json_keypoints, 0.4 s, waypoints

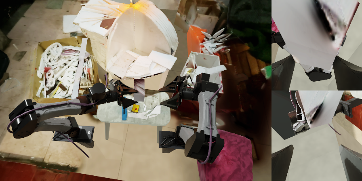R 144 -169 701, 21 93 -29, -34 -21 -92, 87. L 149 -37 670, 35 -93 -14, 40 1 92, 66. Camera -193 -49 1389, 46 1 -89, 6 -100 2
{"right": {"points": [118.7, -280.8, 736.3, 161.4, -157.4, 749.9, 125.6, -180.2, 652.2]}, "left": {"points": [106.6, 73.9, 687.0, 165.8, -36.8, 709.1, 131.4, -37.6, 630.6]}}

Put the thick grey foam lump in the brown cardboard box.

{"right": {"points": [140.3, -297.2, 761.2, 182.1, -173.5, 746.5, 157.5, -222.4, 654.6]}, "left": {"points": [100.6, 192.4, 680.0, 159.3, 92.5, 641.5, 141.2, 106.8, 603.1]}}
